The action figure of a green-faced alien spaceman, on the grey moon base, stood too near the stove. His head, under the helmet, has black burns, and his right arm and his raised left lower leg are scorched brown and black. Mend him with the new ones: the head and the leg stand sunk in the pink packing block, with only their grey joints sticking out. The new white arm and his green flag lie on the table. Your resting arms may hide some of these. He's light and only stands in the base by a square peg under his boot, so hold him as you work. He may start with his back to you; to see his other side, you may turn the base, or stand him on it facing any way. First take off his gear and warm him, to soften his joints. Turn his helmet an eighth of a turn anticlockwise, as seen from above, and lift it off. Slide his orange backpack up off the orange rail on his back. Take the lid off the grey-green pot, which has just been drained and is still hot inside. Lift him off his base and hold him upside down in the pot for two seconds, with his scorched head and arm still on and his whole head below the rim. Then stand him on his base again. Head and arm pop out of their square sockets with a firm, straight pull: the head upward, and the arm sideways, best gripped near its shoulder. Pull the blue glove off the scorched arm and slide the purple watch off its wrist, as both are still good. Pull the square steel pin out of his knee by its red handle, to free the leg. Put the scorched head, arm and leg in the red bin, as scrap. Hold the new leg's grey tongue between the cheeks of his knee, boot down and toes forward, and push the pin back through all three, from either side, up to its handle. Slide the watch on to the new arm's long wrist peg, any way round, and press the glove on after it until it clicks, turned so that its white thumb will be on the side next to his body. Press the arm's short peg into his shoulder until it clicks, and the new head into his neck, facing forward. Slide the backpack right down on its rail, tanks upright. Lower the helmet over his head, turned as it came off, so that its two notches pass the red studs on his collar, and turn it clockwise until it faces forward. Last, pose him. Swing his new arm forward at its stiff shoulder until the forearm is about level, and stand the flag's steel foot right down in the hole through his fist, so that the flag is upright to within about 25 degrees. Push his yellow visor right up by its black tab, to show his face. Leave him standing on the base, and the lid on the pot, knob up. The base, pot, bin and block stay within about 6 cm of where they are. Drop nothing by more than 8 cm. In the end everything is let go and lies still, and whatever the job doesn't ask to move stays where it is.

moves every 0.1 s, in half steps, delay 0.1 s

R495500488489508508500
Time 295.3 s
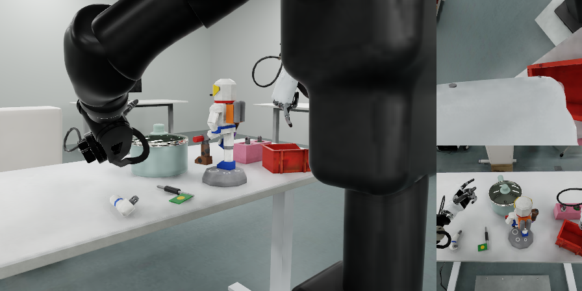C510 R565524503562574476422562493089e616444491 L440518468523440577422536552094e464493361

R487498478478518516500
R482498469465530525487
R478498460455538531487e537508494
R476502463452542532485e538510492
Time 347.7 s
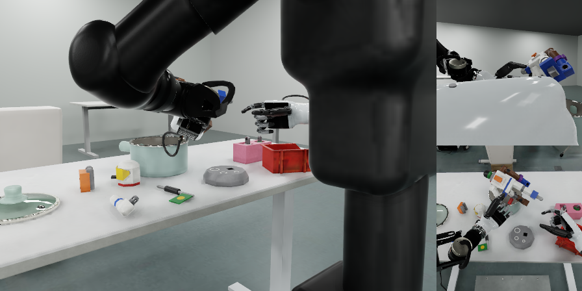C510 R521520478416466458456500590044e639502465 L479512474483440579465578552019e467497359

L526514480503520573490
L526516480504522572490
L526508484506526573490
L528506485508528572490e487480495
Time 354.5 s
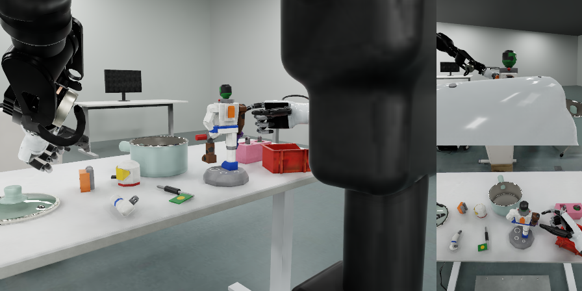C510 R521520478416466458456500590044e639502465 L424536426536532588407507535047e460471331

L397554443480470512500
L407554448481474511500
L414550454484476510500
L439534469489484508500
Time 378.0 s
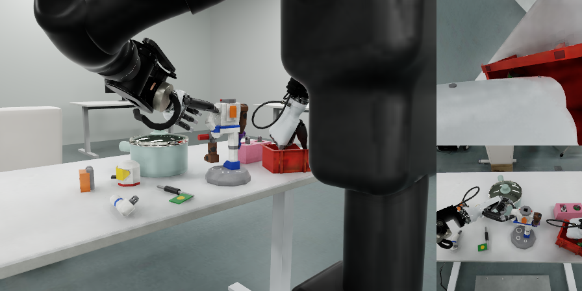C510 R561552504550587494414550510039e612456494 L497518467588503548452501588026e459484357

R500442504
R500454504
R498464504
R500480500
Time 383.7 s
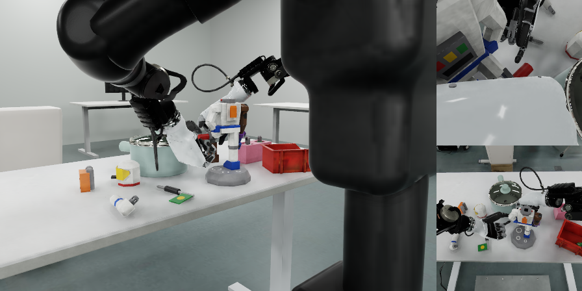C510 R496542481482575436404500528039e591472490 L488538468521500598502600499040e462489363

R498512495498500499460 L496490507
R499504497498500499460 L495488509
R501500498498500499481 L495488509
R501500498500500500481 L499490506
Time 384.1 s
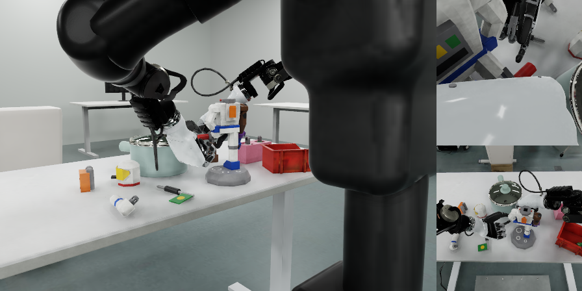C510 R496544480482575436404501528022e590473490 L488538468520500598502600500040e462489363

R501500498499500502481 L499492506
L497492505
L497492505
L497492505
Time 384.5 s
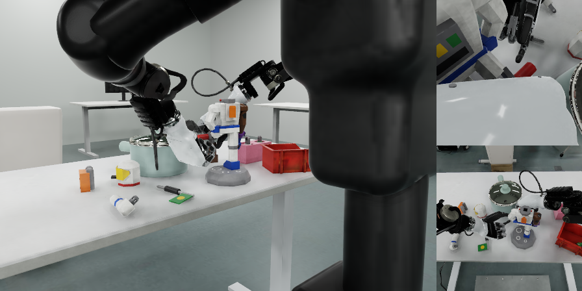C510 R496544480481574436404500529022e591474490 L488538468520500598502600500040e462489363

L497492505
L497492505
L500494504
L500496504
hold
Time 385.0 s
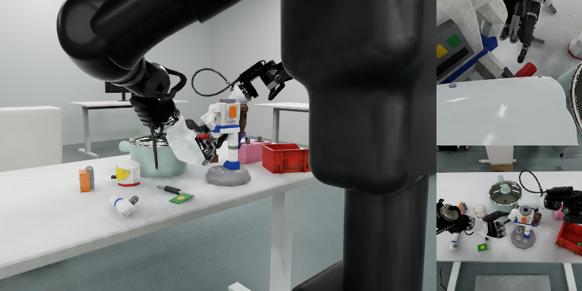C510 R496544480481574436404500528022e591474490 L488537469520499598502600500040e462489363

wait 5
L501498512
L502498523
L506498532
L508502533e500480540
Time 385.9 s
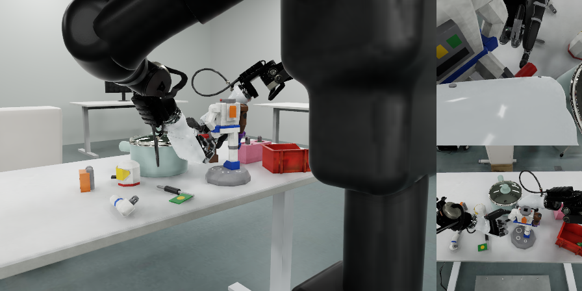C510 R496544480481574436404500528022e591474490 L488536472520499598502600501040e463488366

L507502526e496474534
L503500517
L501500507499500502461
L501502503499500502461
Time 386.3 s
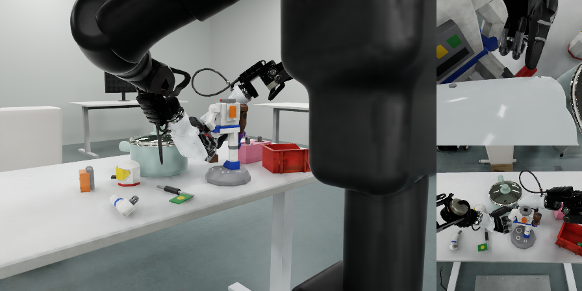C510 R496544480481574435404500528022e591474490 L489536477520499598502600500014e463486371

L500502500499500502489
L500502500500500500489
L498502499500500500489
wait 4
L496502498
L494502495
L487502491e490478497
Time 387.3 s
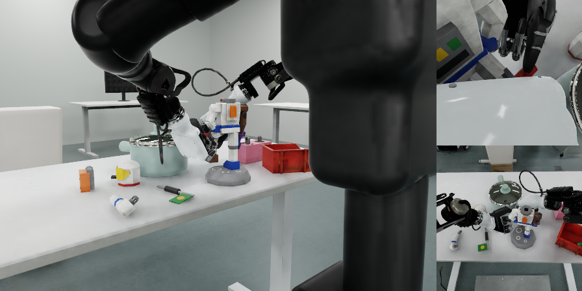C510 R496544480481574436404500528022e591474490 L489536477520499598502600500014e463485372

L480502490e487474495
L474502489
L475502487
L475502487
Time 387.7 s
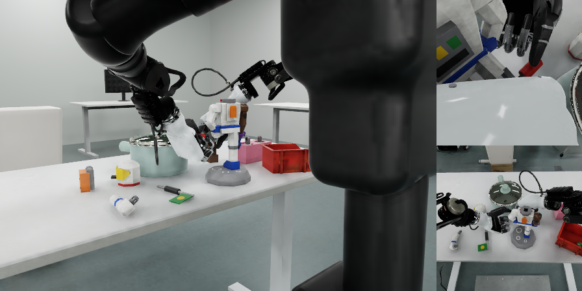C510 R496544480481574435404500528022e591474490 L486536475520499598502600501014e461482371

L477502488
L475502487e491478495
L475502487e491474495
L481500493
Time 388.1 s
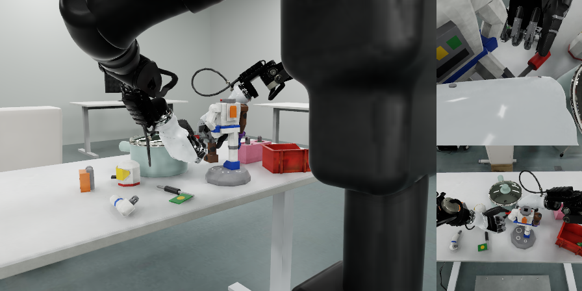C510 R496544480481574435404500528022e591474490 L482537473520499598502600500014e460480370

L492498498
hold
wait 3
R499506502
R498514504
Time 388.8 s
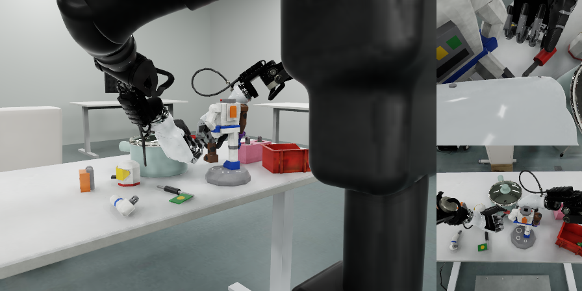C510 R496544480481574436404500528022e591474490 L481537473520499598502600500014e459478369

R494516508
R488512514
R486506520
R484500519
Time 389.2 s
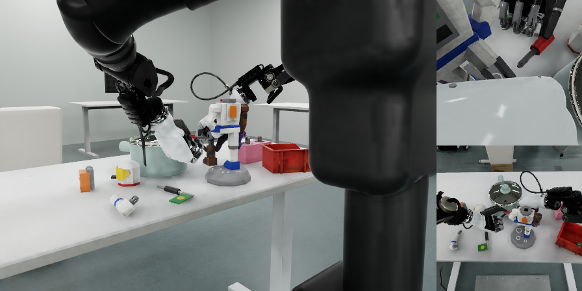C510 R495547483481574436404501529022e589475489 L481537473520500598502600500014e459478369

R485498517
R486498513
R493498505
R496498500
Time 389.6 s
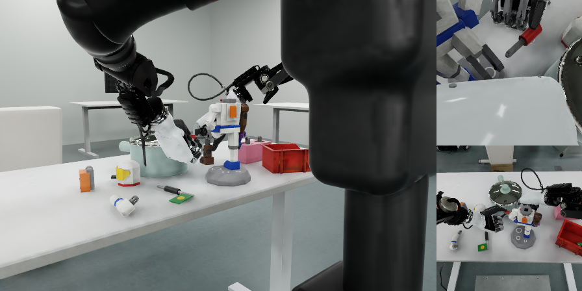C510 R493547487481574436404501529022e586475488 L481537473520500598502600500014e459478369

hold
hold
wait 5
R510490507501500498490
R522480514504502497490
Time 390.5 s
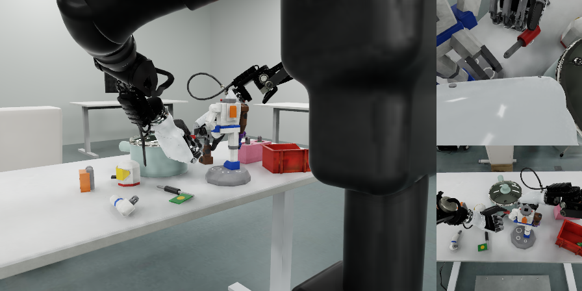C510 R493547486482574436404501528022e588474489 L481537473520500598502600500014e459478369

R548458534507508499490
R569440549508512497490
R592434561511516497490
R605436563513516497490
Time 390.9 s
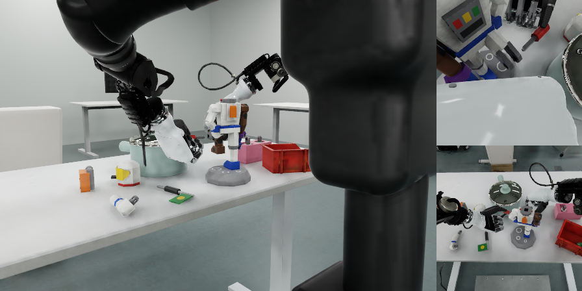C510 R505537493480578441406502534022e600467492 L481537473520500598502600500014e459478369

R622456551513516496490
R630472544513518496490
R636496529512518495490
R637510523512518495490
